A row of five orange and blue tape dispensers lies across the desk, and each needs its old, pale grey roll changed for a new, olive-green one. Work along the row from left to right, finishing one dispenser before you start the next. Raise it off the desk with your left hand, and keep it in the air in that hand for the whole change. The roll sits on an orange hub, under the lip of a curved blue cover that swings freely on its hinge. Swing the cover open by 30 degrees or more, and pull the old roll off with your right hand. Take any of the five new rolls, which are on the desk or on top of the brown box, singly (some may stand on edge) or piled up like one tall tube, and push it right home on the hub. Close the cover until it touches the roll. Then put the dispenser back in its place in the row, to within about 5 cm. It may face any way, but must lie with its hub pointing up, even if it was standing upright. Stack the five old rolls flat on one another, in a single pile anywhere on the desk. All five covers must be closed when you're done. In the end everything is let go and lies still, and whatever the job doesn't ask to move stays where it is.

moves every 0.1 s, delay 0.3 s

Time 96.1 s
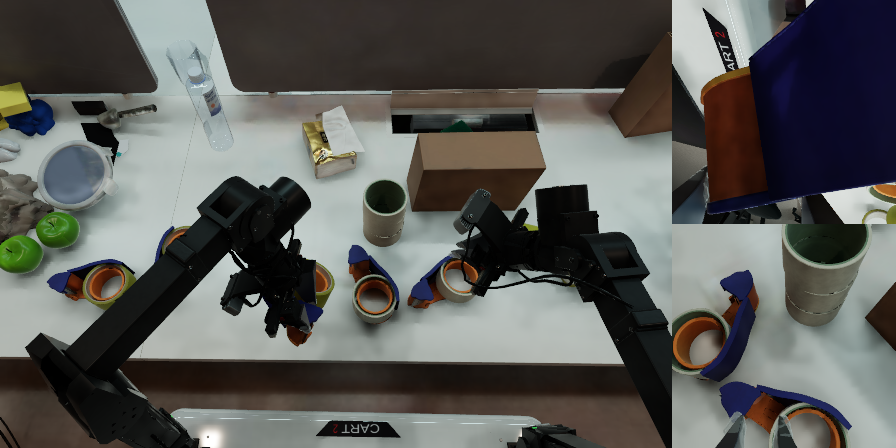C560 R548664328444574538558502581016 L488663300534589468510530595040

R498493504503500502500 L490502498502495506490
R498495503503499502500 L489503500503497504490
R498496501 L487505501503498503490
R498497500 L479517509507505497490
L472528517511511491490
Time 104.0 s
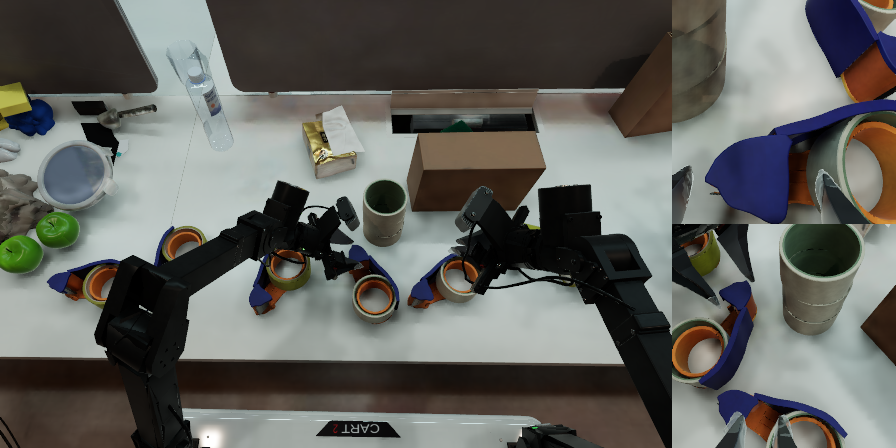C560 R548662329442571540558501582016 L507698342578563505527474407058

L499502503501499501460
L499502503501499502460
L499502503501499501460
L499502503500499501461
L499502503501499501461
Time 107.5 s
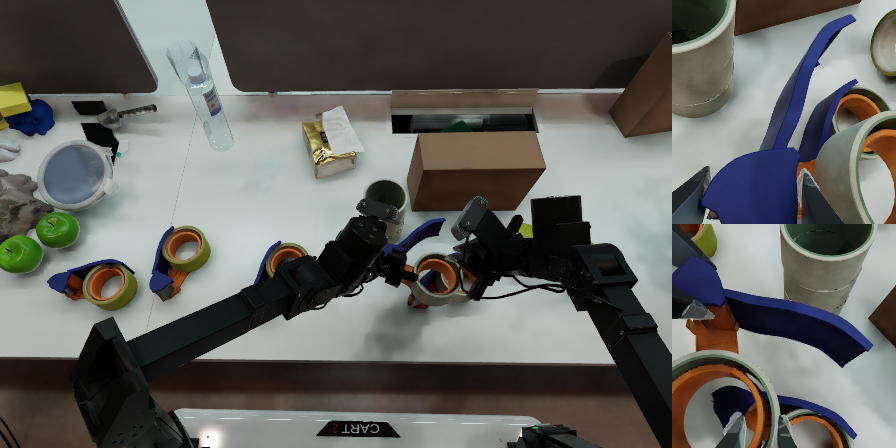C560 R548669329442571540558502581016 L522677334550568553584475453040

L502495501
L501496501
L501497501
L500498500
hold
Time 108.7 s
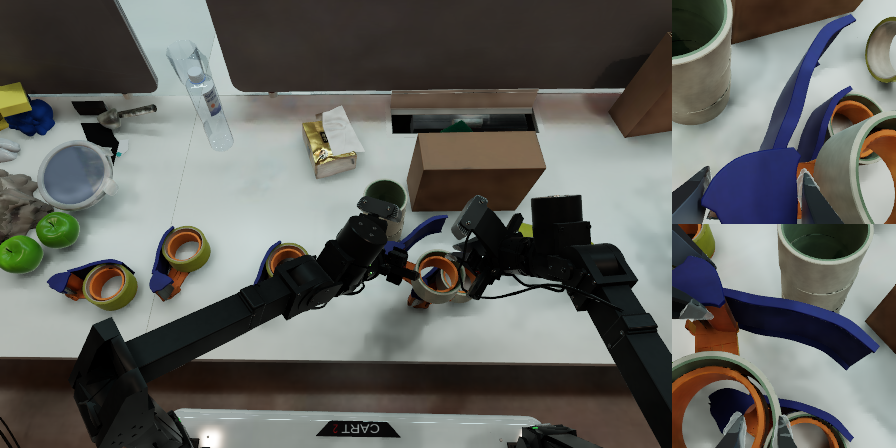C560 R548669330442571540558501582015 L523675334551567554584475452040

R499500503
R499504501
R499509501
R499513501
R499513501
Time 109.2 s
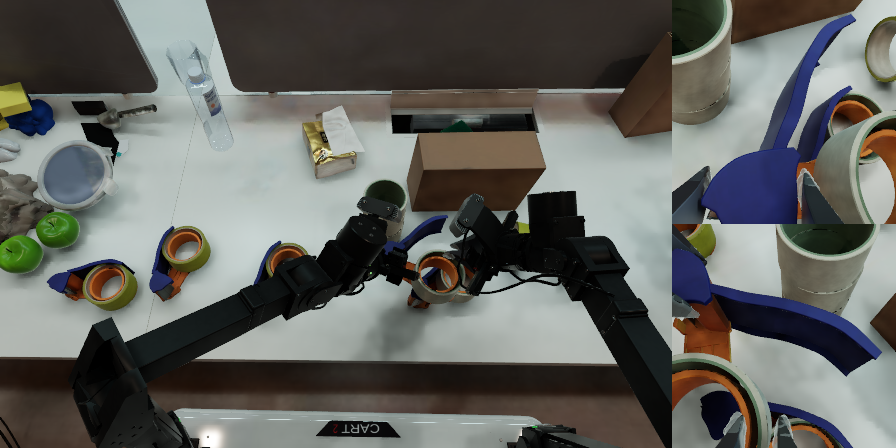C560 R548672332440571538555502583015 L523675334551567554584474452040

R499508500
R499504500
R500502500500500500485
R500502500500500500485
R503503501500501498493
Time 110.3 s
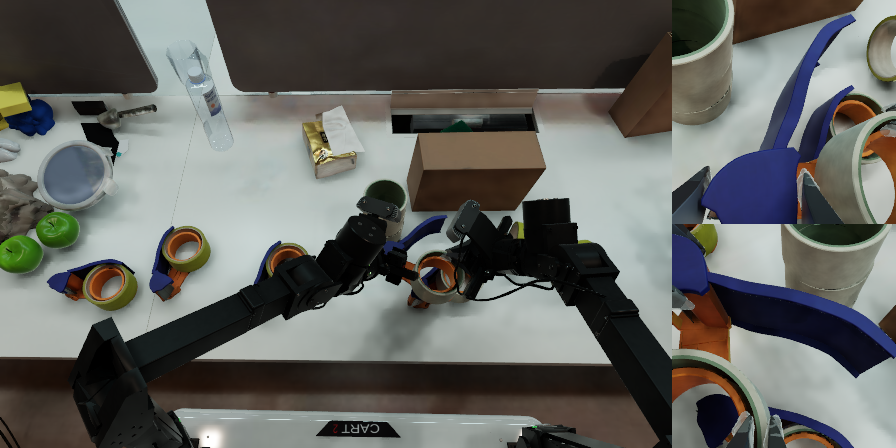C560 R547675332439570537554503584008 L522675334551567554584475452040

R499467501 L498504499
R499463501500501502493 L498504499
R500465514500502501494 L499503500
R500470526499503501494
R499487543498504501493
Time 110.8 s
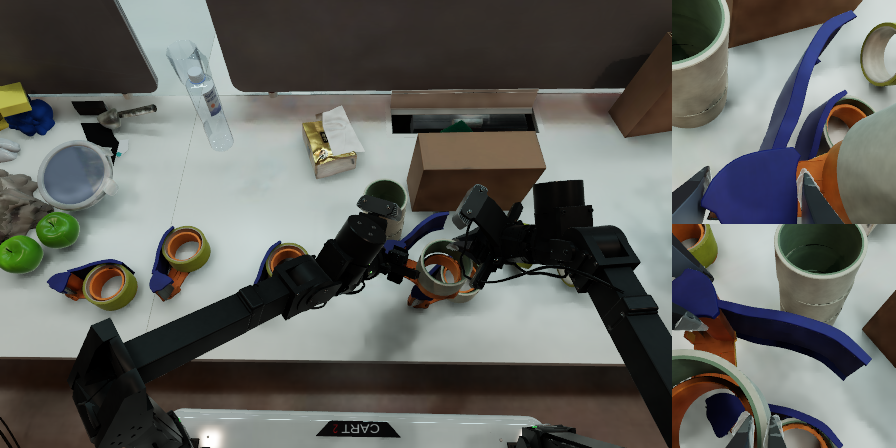C560 R548662333441571539556501583008 L523675334552567554584474452040

R497498555498504502494
R482506558498504502494
R467505555500504502494 L501499501
R452502546501503502494
R447502539501504502494
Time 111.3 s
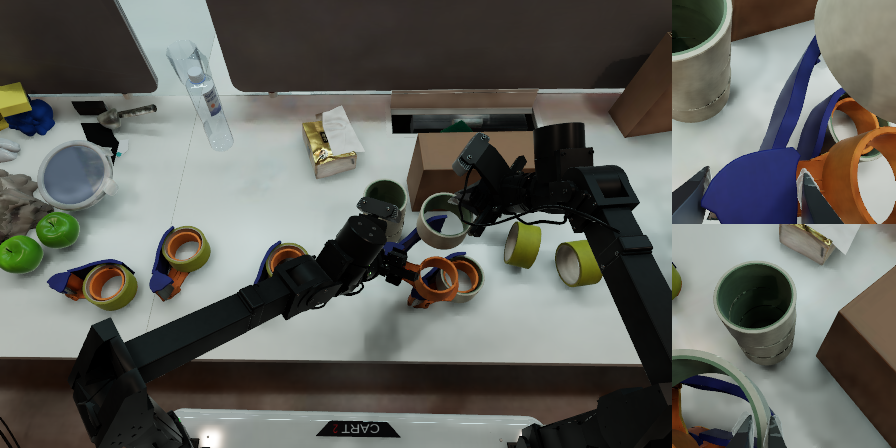C560 R548658355445573541561501579008 L522675334551567554584474452040

R457501527500504502493
R468499518500503502494
R483496509
R493495503
R496495500
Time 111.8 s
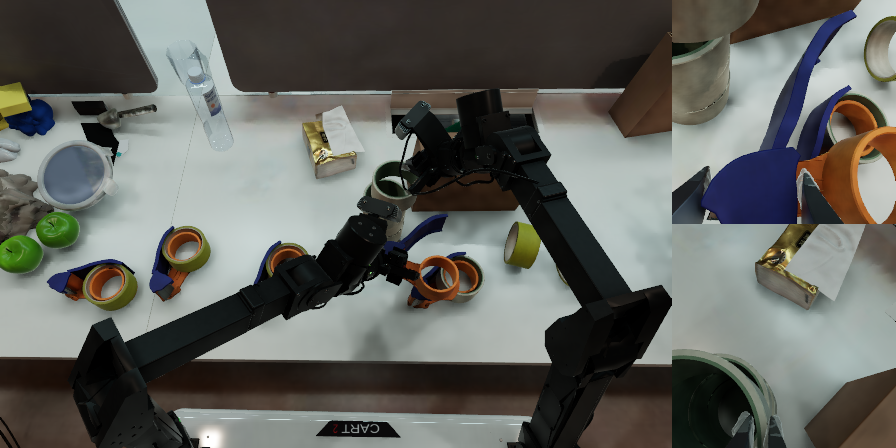C560 R529661371448573544564500577008 L523675334552567554584474452040

R496495499
R496495499
R496495499
R496496499
R497497499
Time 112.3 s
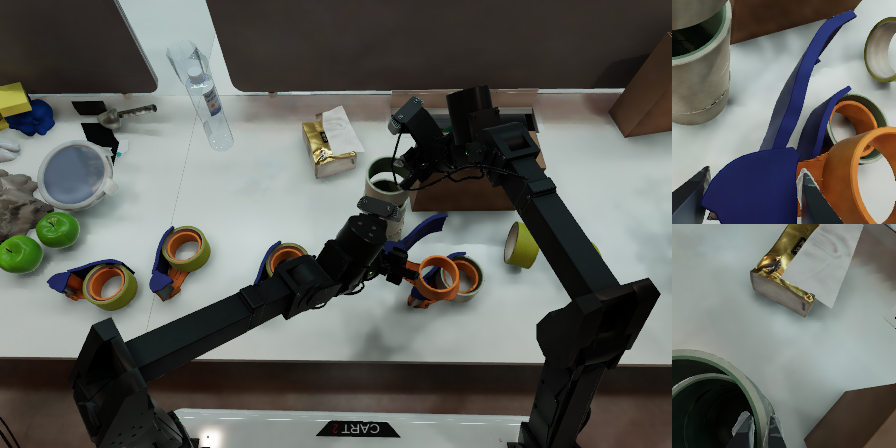C560 R527661373449573545566500575008 L523675334552567554584474452040

R497498499
hold
hold
hold
hold
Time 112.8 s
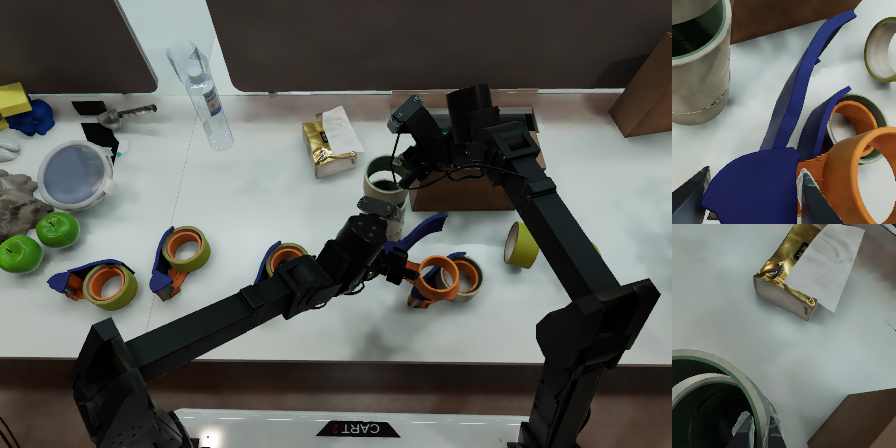C560 R526660373447572544565501576008 L523675334552567554584474452040

hold
R501506499499500499494
R502513498498500498494
R502516498498500498494
R502514499
R502511501
R502509501
R502504501
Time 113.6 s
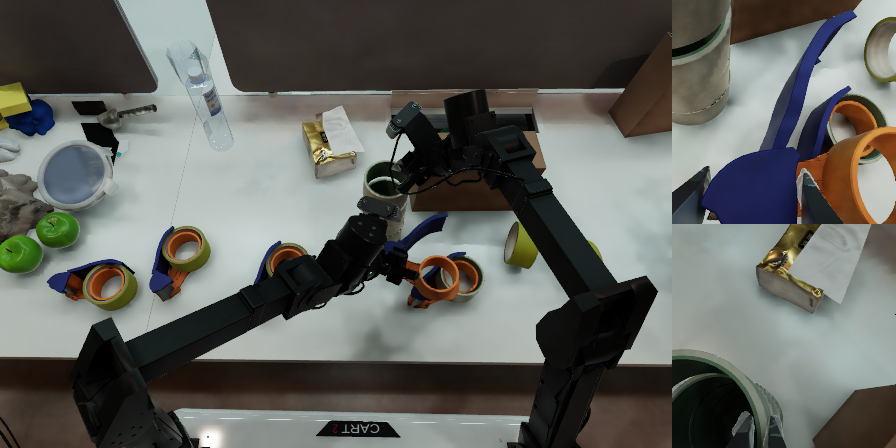C560 R526664372448574542565503576008 L523675334552567554584474452040

R502502500
R502502499
R502502499
R502502499500500498517
R502502499500500498517
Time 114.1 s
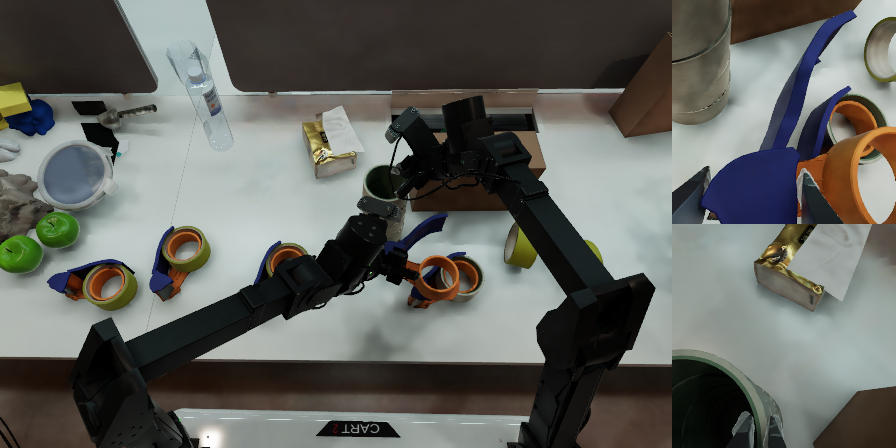C560 R526667372448573543565502576008 L523675334552567554584474452040

R502502499499500498512
R502502499
hold
hold
hold
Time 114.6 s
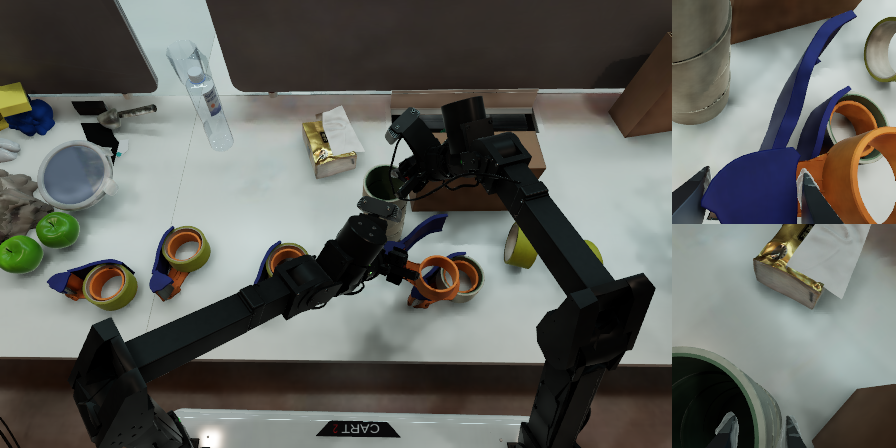C560 R526667372448574542565502576023 L523675334552567554584474452040

R500490500
R500479500
R509479495499505501500
R518486489498510503500
R538495478495520505500
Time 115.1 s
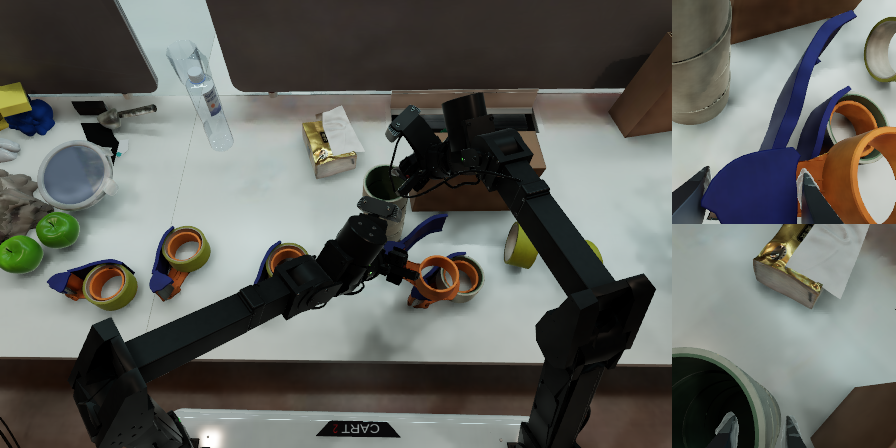C560 R527664372449574543565501576023 L523675334552567554584474452040

R554497473494528508500
R563499471492531509500
R563501471491531511500
R563505469488530511500
R562507469486529512500
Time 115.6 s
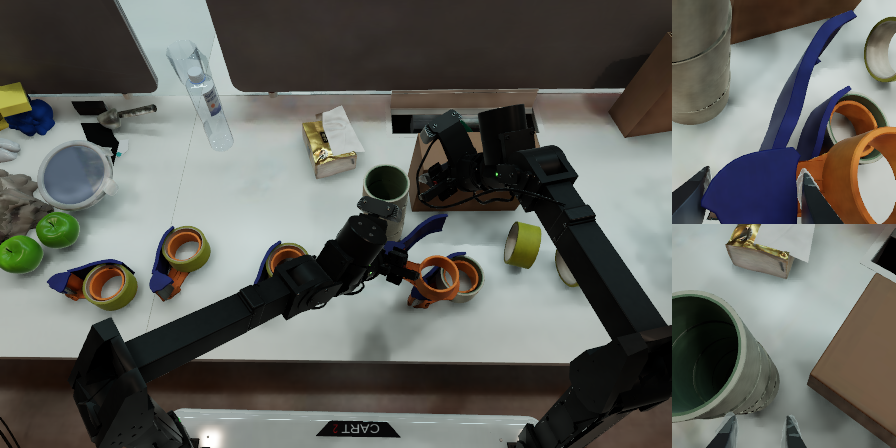C560 R545660361458575551584512552023 L523675334552567554584474452040

R561511467483527513500
R560513465482525514500
R559514464481524515500
R558515464480523516500
R557516465480522517500
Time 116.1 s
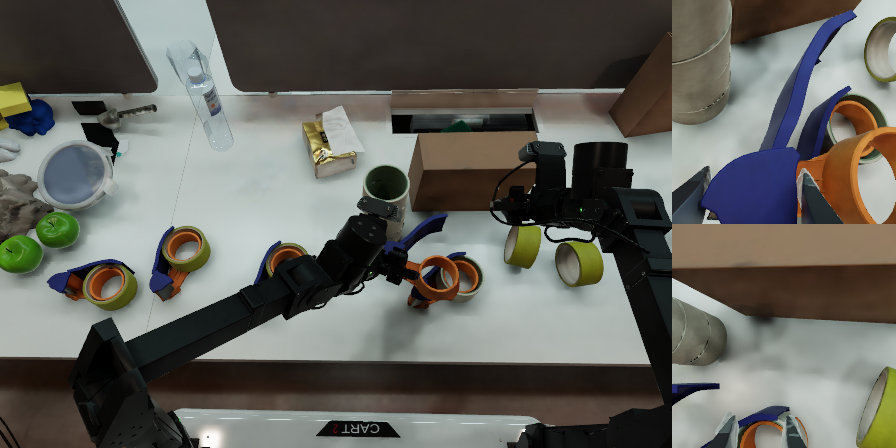C560 R574662348469580552595531508023 L523675334552567554584474452040

R557517467479522517500
R553520471479521518500
R549521474479520518500
R543524479480520519500
R538526483480521519500
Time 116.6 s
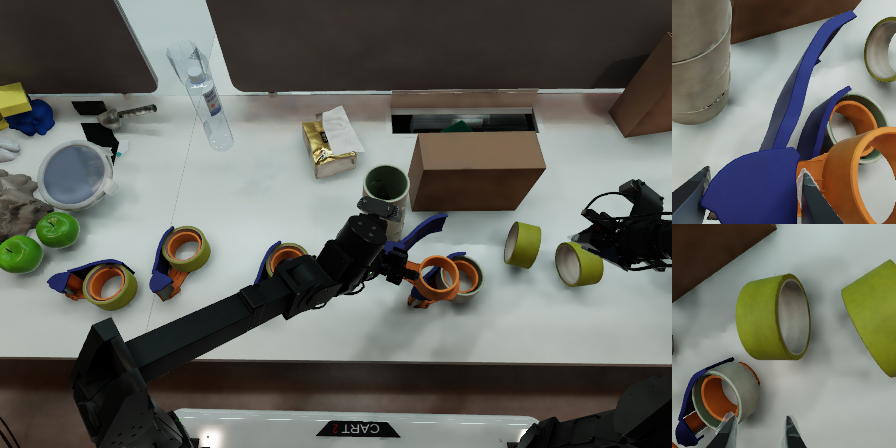C560 R605669333469587538579546460023 L523675334552567554584474452040

R531531490480522520500
R527533496480523521500
R519537504480522521500
R513539509481522521500
R504532511485518517500
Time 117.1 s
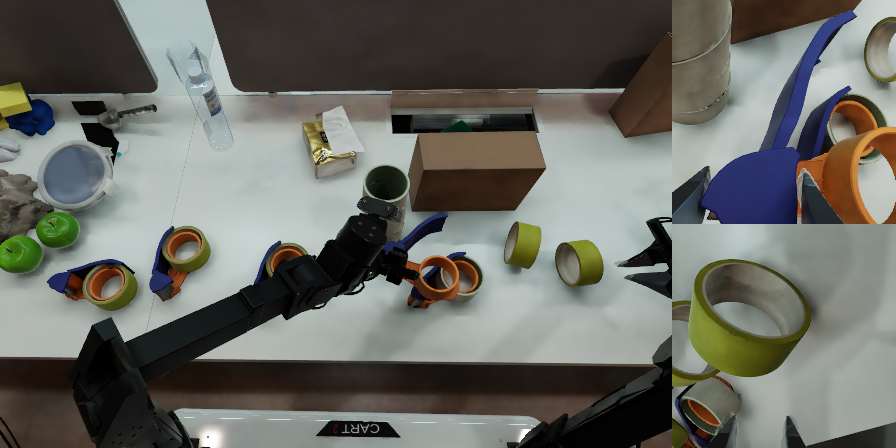C560 R627683326455587523546544423023 L523675334552567554584474452040

R498523510489514514500
R497509506494508508500
R496501501497504505500
R496497499499502503500
R495498499499501503500
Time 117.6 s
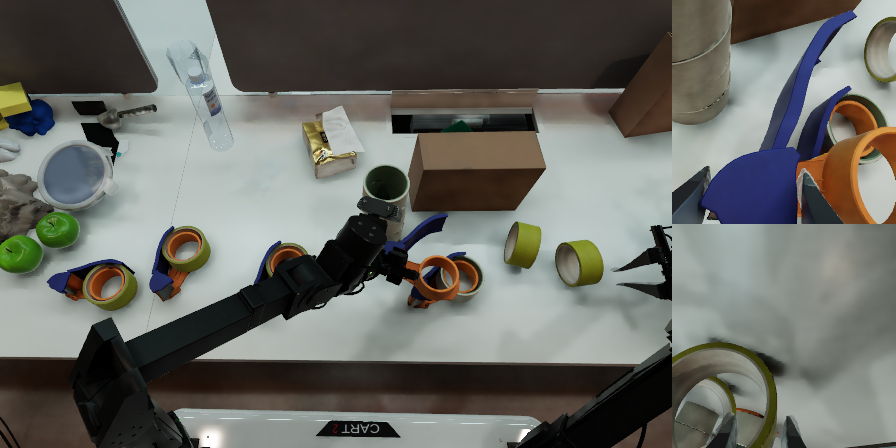C560 R633699330442579517514531406023 L523675334552567554584474452040

R496498499499501503500
R496498499499501503500
R496499499
R498499500
hold
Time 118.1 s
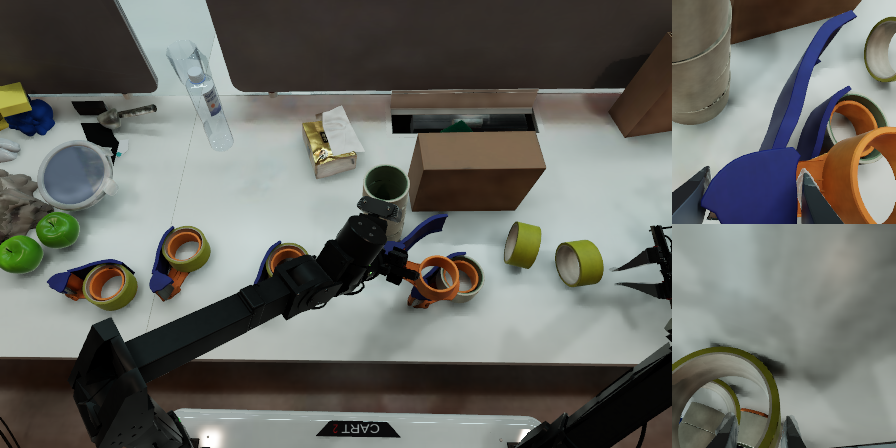C560 R632699330440578517512530405023 L523675334552567554584474452040

hold
hold
hold
R494510501
R489520501500498500500
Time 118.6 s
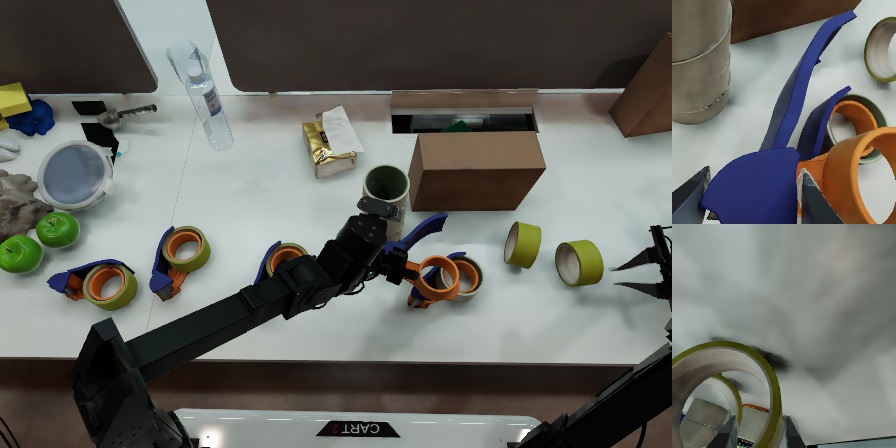C560 R632698330439578517511530405023 L523675334552567554584474452040

R486521502501497499500
R487516503502497498500
R488508502
R488502501
R494498500
R499498501
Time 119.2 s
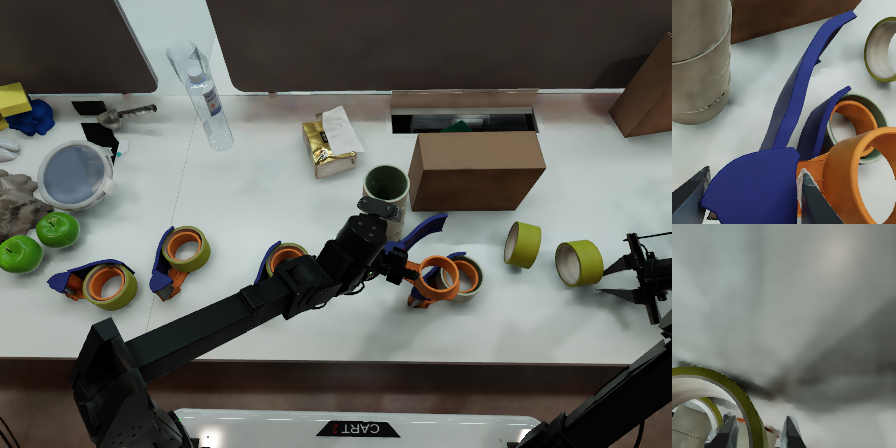C560 R625707330437577514514529405023 L523675334552567554584474452040

R502498501501501499477
R502498501501501499477
R502499500500500498489
R502501499500500498490
R502501499500500498490
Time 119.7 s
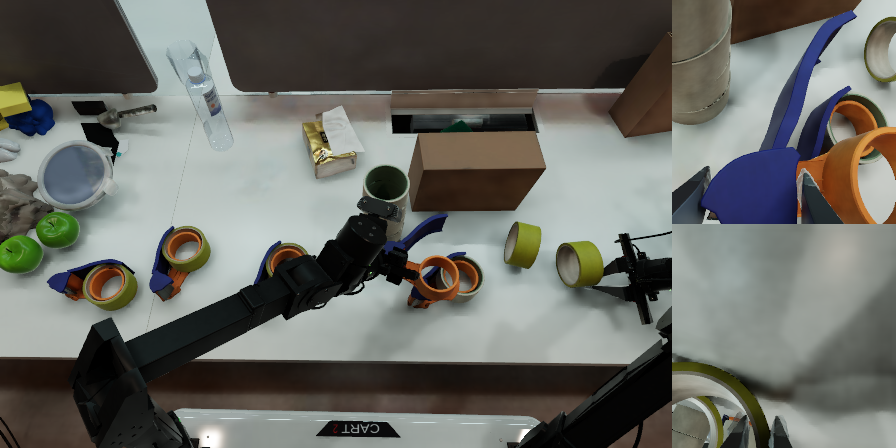C560 R623706331437576516513530406012 L523675334552567554584474452040

R502492499500498498490
R502483499500498497490
R495478495502494496490
R488477492504490495490
R476476483508483491490
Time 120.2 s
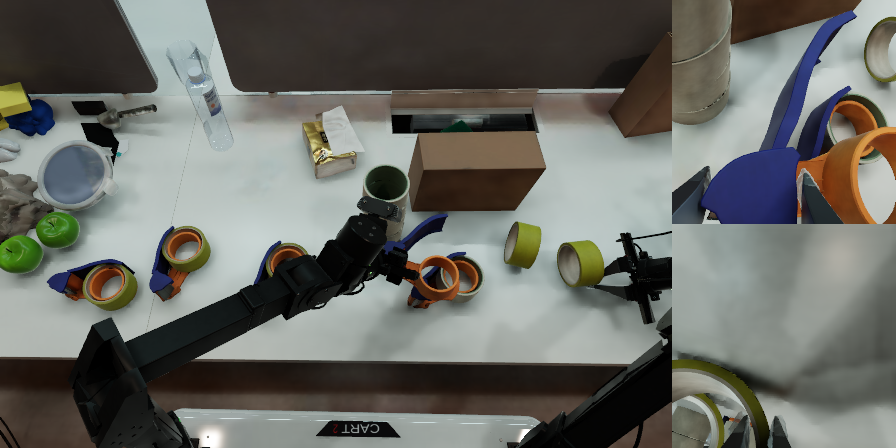C560 R624705330440579515515529406011 L523675334552567554584474452040

R467473476511478488490
R463471473513474485490
R463472473514473484490
R462474473515473485490
R462474473515473485490
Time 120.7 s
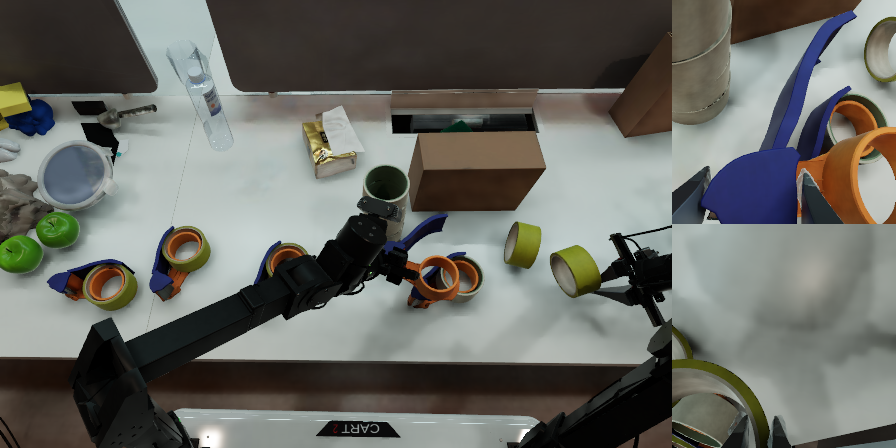C560 R612692321452587509545534418011 L523675334552567554584474452040

R461474478516473486490
R461474483516473487490
R460474491517473490490
R459474495517474491490
R459474503518474493490
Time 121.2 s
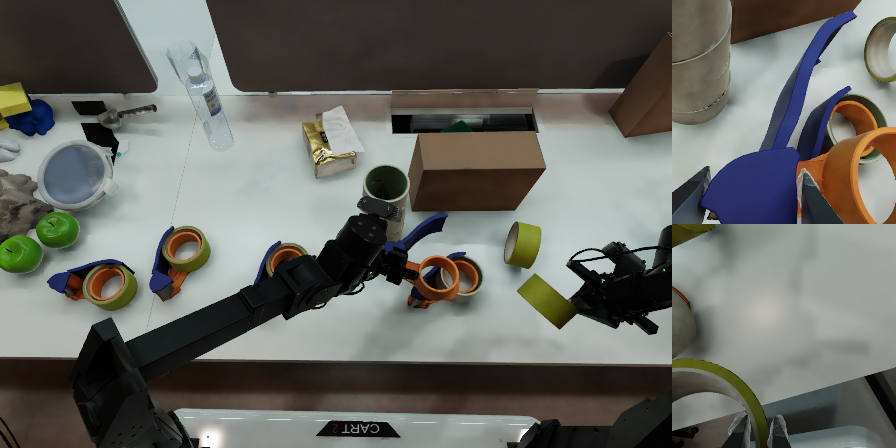C560 R594679308471594515583533454011 L523675334552567554584474452040

R460473510519474494490
R461473520521474496490
R460471527522474497490
R460471533523474499490
R460471537523474501490
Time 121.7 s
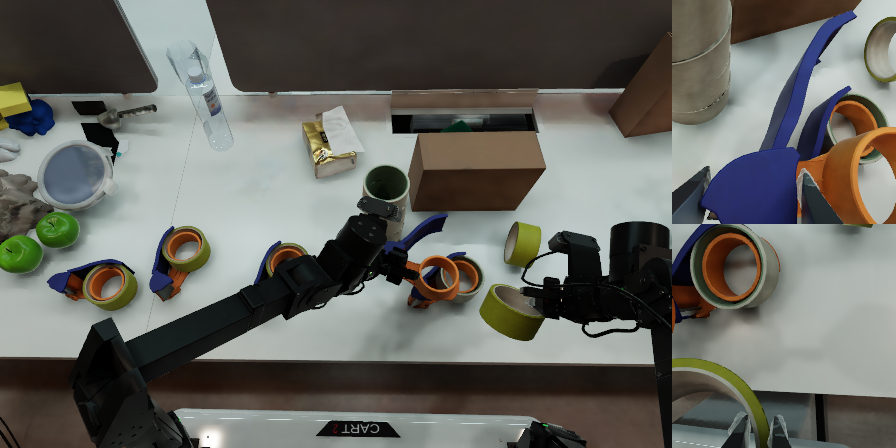C560 R576668308474592528596528497011 L523675334552567554584474452040

R460474538523473503490
R459476537523472504490
R462482533524472504490
R465487530524472505490
R472502523522472507490
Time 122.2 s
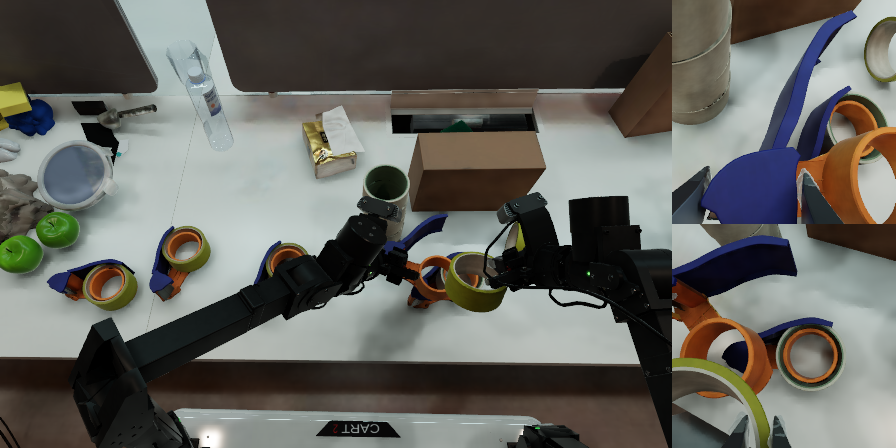C560 R557657323459580544586518548011 L523675334552567554584474452040

R477513517521472508490
R486517510516480507490
R491515506512487506490
R494505504508492504490
R495497503505495503490
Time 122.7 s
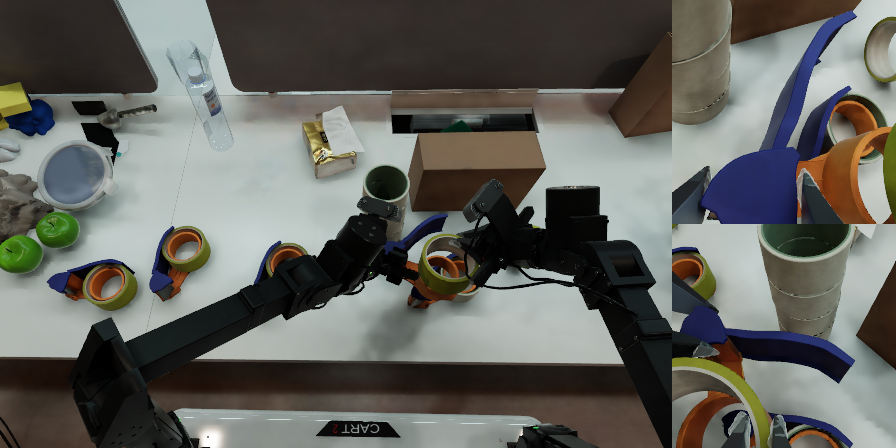C560 R547662332436563544561506579011 L523675334552567554584474452040

R495493503504497503490
R496494502503497503490
R496495501502498503490
R496495501502498503490
R497497501
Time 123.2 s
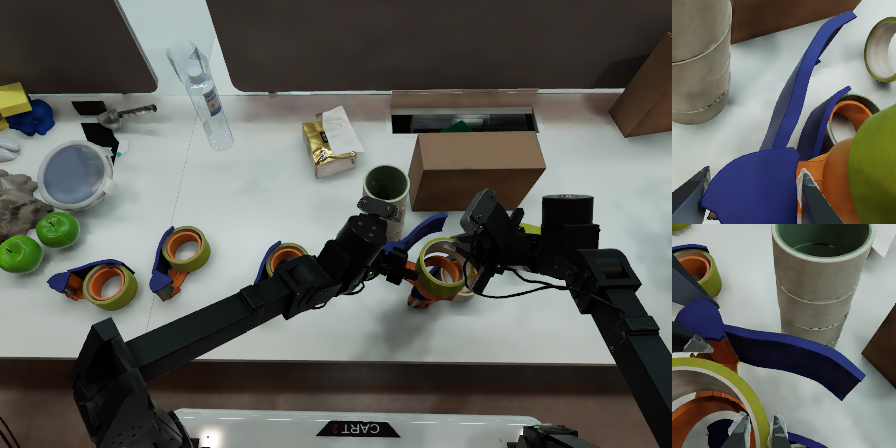C560 R547665332433560544557503582011 L523675334552567554584474452040

R498498500
hold
hold
hold
R500501500500500498490
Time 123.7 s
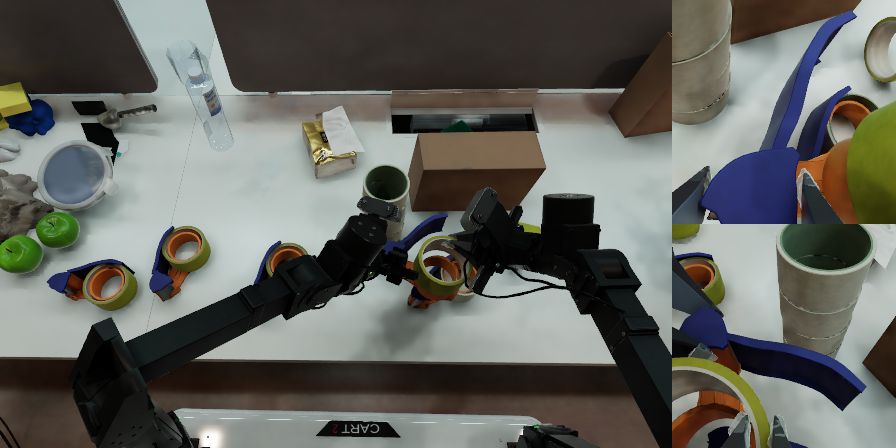C560 R546664333431557544555503583011 L523675334552567554584474452040

R500502500500500495490
R501503500500501493490
R501504500500501493490
R501503500500501495490
R501501500500500497490
R502503501
R502506501
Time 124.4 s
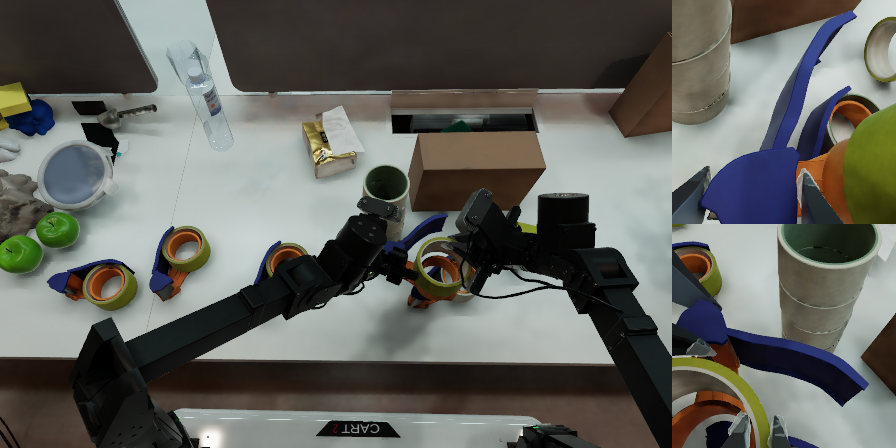C560 R545665332434561544556500583011 L523675334552567554584474452040

R501506501
R501507501
R501507501
R501506501
R501506502
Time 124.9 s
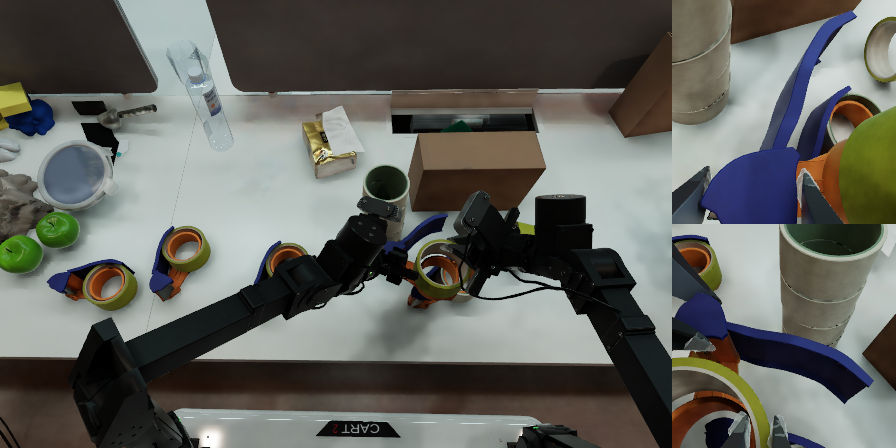C560 R545666332435562544555500583011 L523675334552567554584474452040

R501507502
R502508501
R502508501
R501508502
R501508502
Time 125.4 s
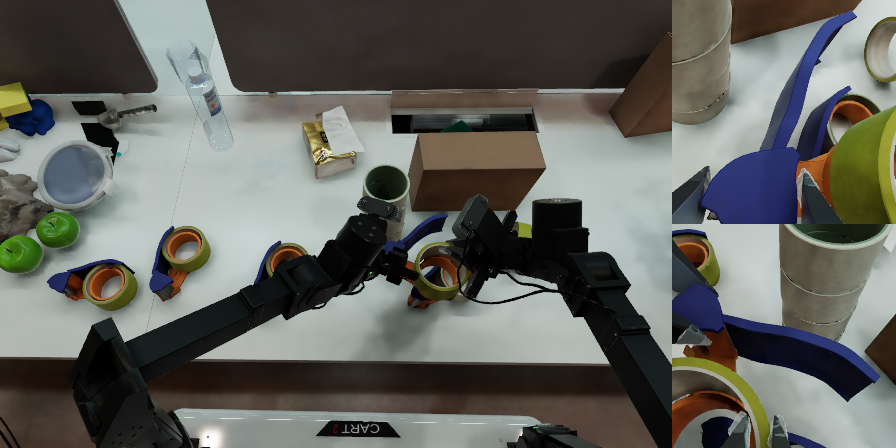C560 R545669332435562544555500583011 L523675334552567554584474452040

R501508501
R501508501
R501507501
R501508501
R501509501
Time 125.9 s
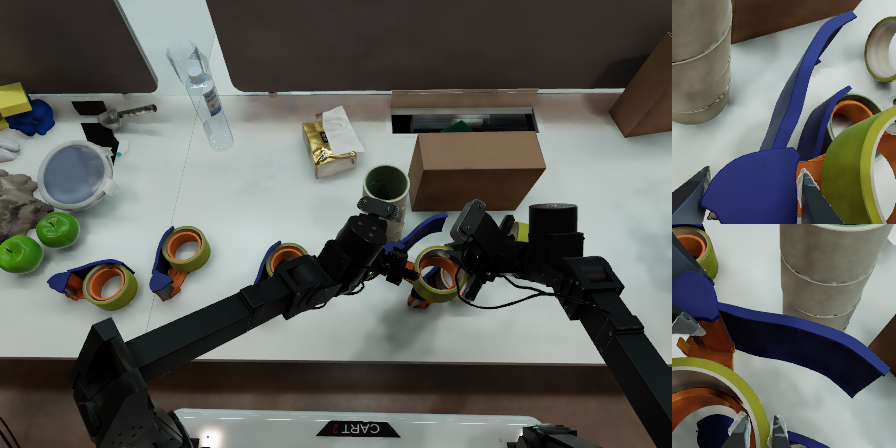C560 R545672332435562544555500583011 L523675334551567554584474452040

R501508502
R501504502
R501502501
R501502500
R501502500
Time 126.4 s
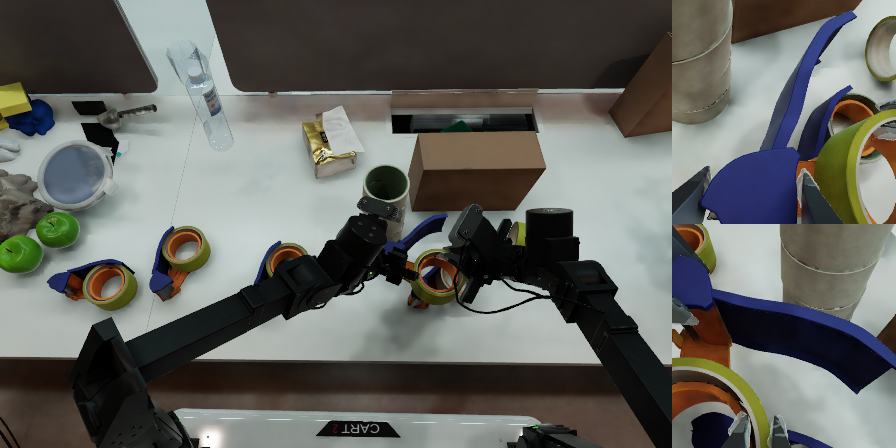C560 R545675332435562544555499583011 L522675334551567554584475452040

R501502500
R502502500
R502502500
R501502500
R501502500
hold
R502501500
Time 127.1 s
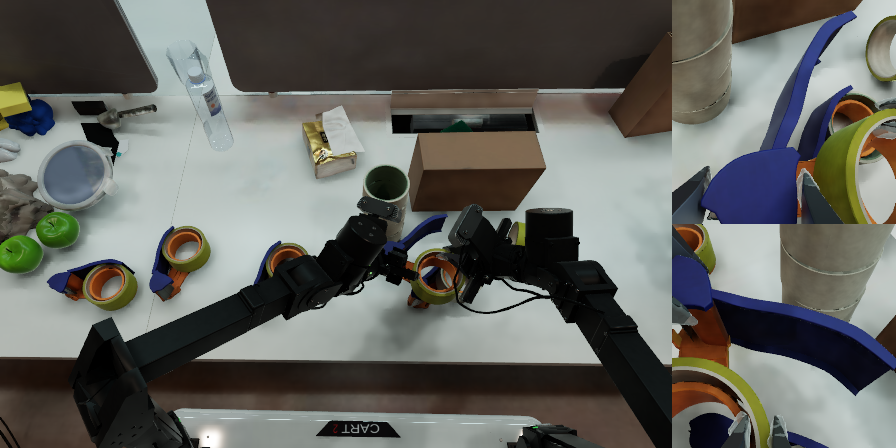C560 R545675332435562544555499584011 L522675334551567554584475452040

R501501500500501499514
R501501500500501499513
R501501501500501499510
L501498501
L501498501
L501498501
L501498501
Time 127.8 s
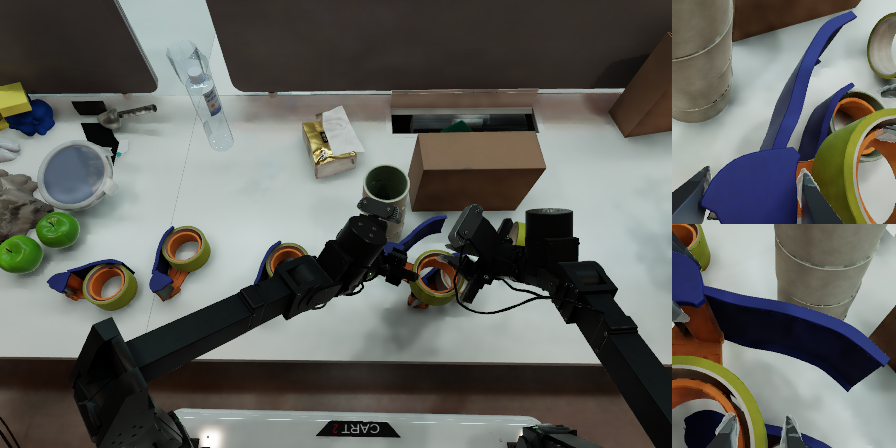C560 R546675333436562545556498583023 L522676334551567554584475451040

R499489499
R499479499
R504475500499498500495
R508477501498495498495
R526481501495491496494 L494500498504504501490
R541483501493488495500 L490498496509509502490
R538488498494489496500 L484493492518517502490
R526493495496490497500 L480487492524523502490
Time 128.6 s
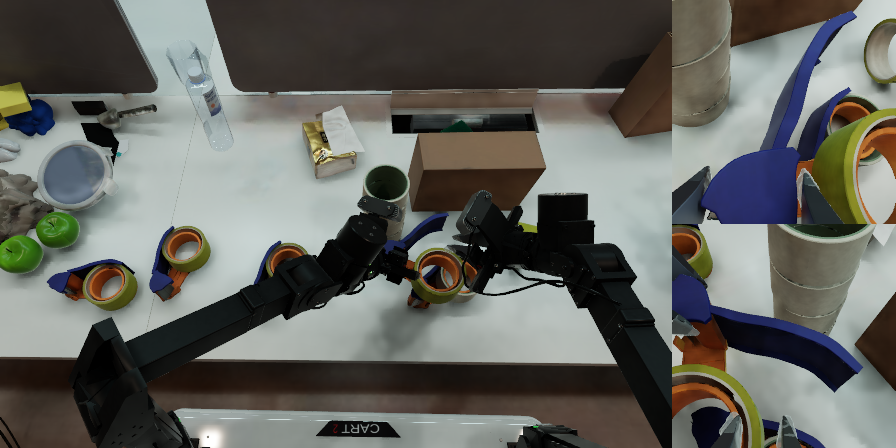C560 R549667334437565542554498584018 L523675334552566555584475451040

R511495495498493500500 L478484491528527502490
R501496497500495501500 L478484490530529502490
R497496498501497502500 L477485489530530502490
R496496499 L477486488530530502490
R496496499 L479488488526527500490
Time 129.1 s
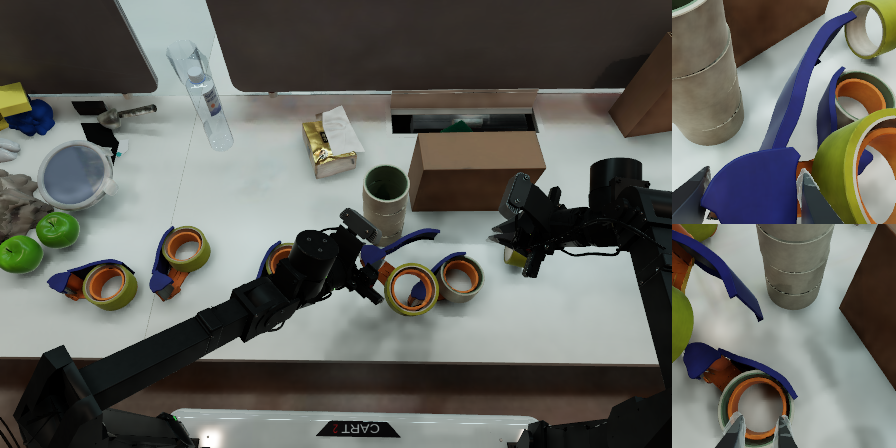C560 R564663335438572530545502589016 L512672331566552555566496425040

R496497500 L481490488522524499490
R497497500 L485497492511517498490
R498498500 L489503496502511497490
L495520506489504499490
L500535514479500503490
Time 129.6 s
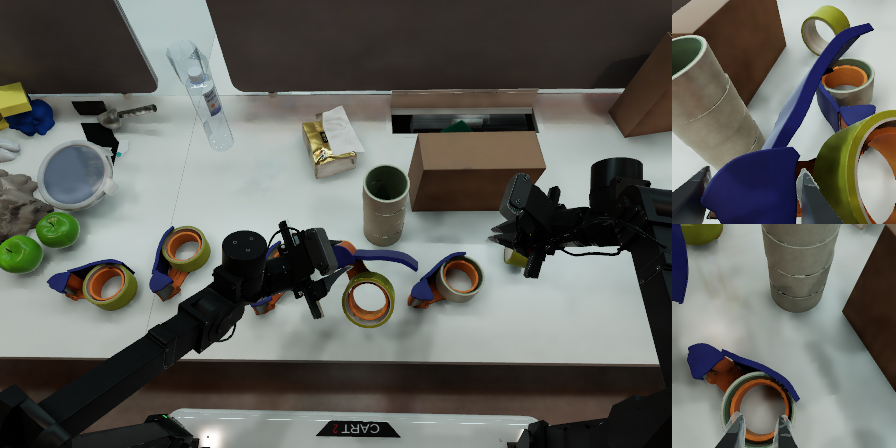C560 R564662335437571530544502590016 L500668329584533542534528410040

L506548522469496507490
L509553525465494510490
L510553522465493511490
L508550518467493511490
L505537508477496507490
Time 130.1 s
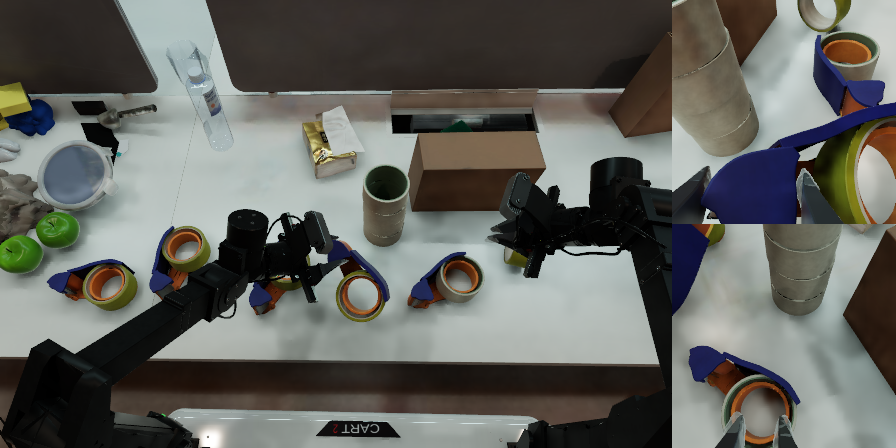C560 R563662335436571530543502590016 L500682339582549531535502406040

L502526500485498504490
L501518495492500501490
L501516494495501500490
L501511494497501499490
L500507493497502499490
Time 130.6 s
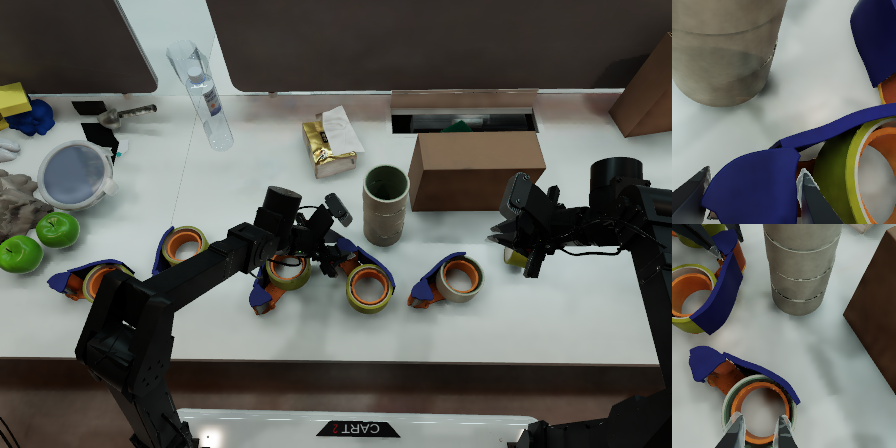C560 R563662335436571530543502590016 L502697346573565522544480412040

L500503494497502499490
L501503493497502499490
L501503492497502499490
L501503492497502499490
L501503493497502499490
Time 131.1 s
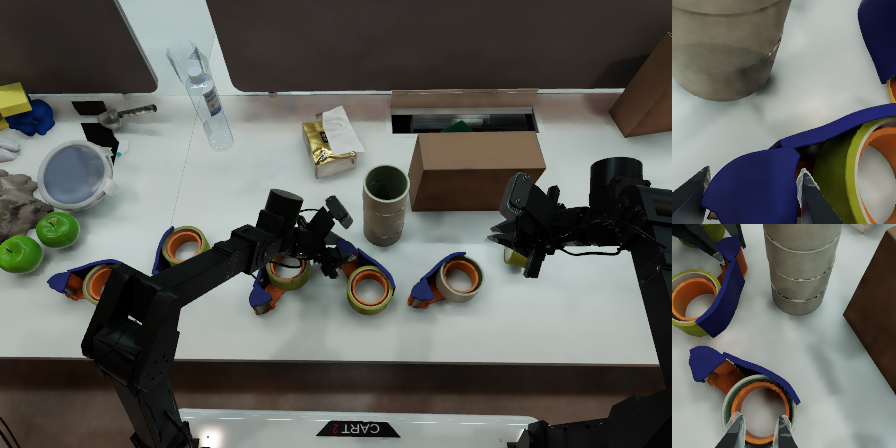C560 R563662335436571530543502590016 L502699346573565522544479413040

L501502495
L501501497
L500500498
hold
hold
hold
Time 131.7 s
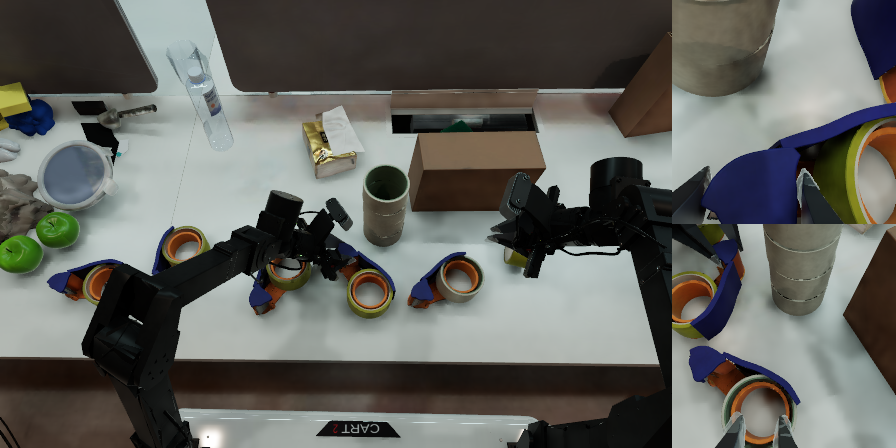C560 R563662335436571530543502590016 L503700344573565519543477413040

hold
L500500500500500500519
L500500500500500500519
L500500500500500500516
L498502502
L498502502
L498502502
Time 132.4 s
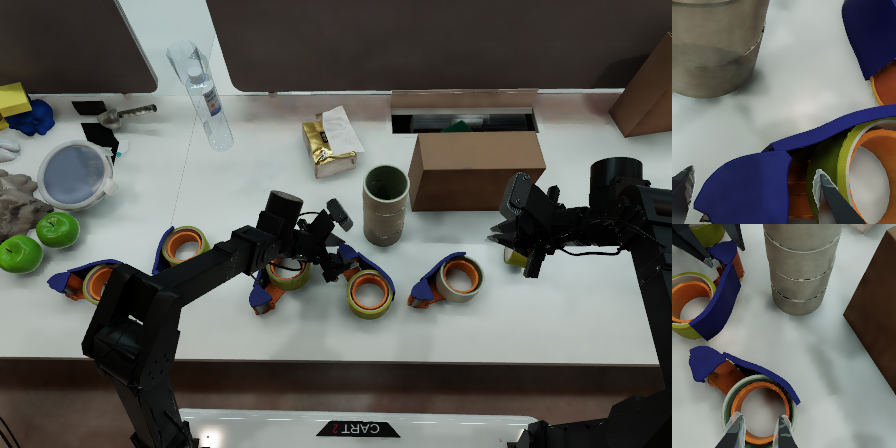C560 R563662335436571530543502590016 L503700344575564517541475413056

L498502502
L492495499
L485489497
L485486496499498501500
L490487496499497501500
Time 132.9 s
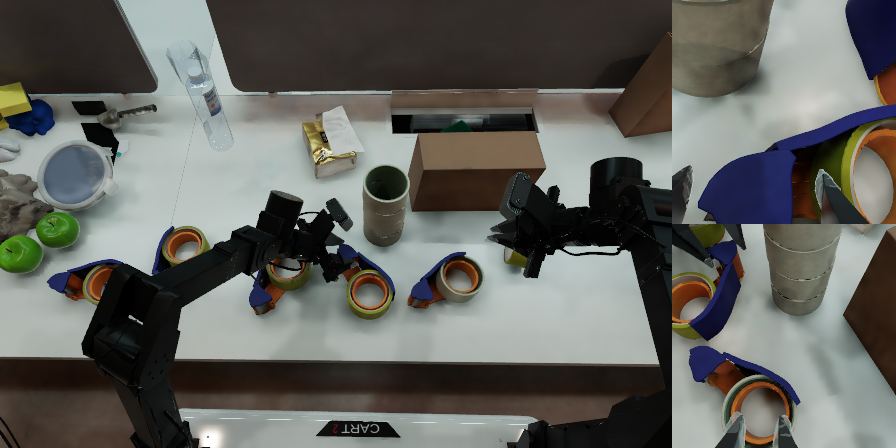C560 R563662335436571530543502590016 L502700344574565518543476413058

L496488495497493503500
L500488496495488504500
L510489491492481504500
L517490488490475504500
L524493484488472504500
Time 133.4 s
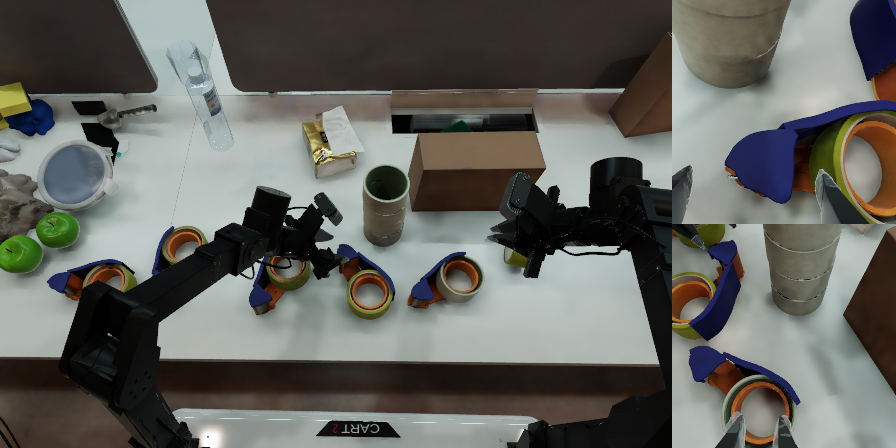C560 R563662335436571530543502590016 L498693343570567524551476417058

L525497484487469504500
L526498483487468504500
L526499483487467504500
L525503481486467504500
L525504480486467504500
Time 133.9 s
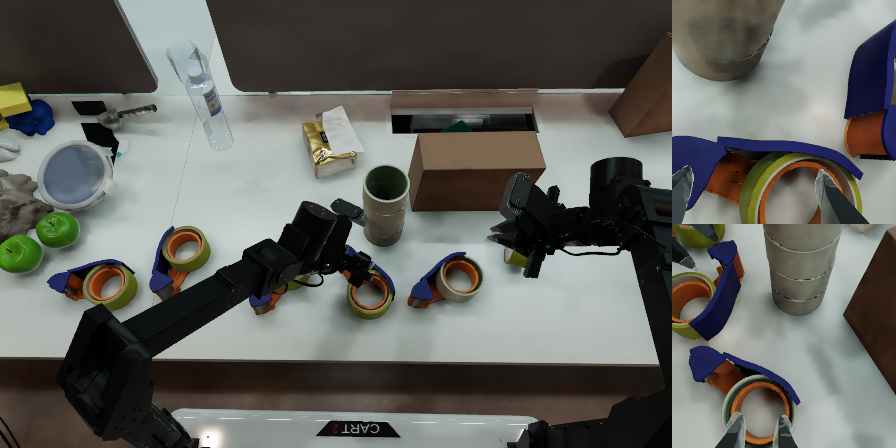C560 R563662335436571530543502590016 L510688336555575536578471444058

L525504480487467505500
L524505479487467505500
L522505479487468505500
L521505480488469505500
L513505484491476505500
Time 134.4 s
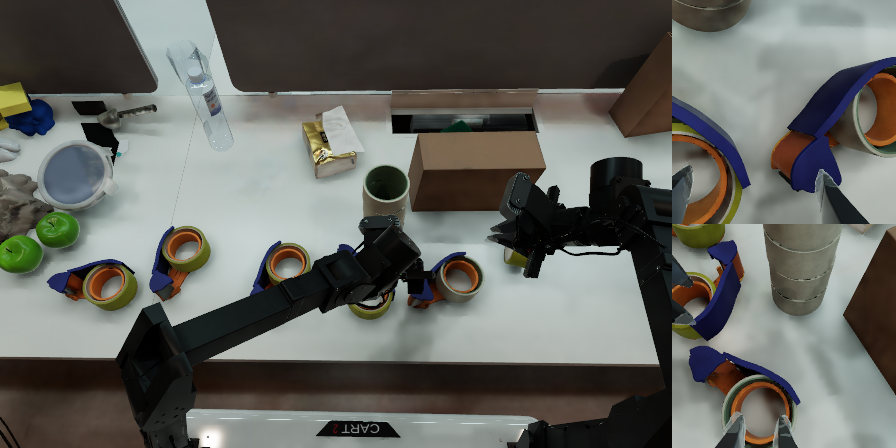C560 R563662335436571530543502590016 L528687326530586541595469497058

L505505488493482505500
L498504495497489504500
L495503499500494503500
L494502501501498503500
L496502501501499503500
